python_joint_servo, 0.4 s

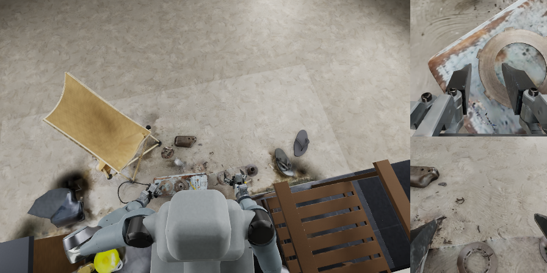R joints -115 71 27 122 13 -15 2, 281 -199 246, 77 15 -62, 16 -99 -3, 101. L joints 92 -29 9 -92 -37 -8 -5, 221 291 84, 54 -34 -77, -53 -85 0, 32. Camera 65 -17 1612, 31 -1 -95, -3 -100 0
right.servo_j([-2.002, 1.245, 0.468, 2.125, 0.220, -0.255, 0.041])
right.gripper.move(0.101)
left.servo_j([1.611, -0.513, 0.150, -1.601, -0.648, -0.146, -0.079])
left.gripper.move(0.032)

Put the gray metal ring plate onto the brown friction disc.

left.servo_j([1.572, -0.561, 0.168, -1.538, -0.624, -0.150, -0.057])
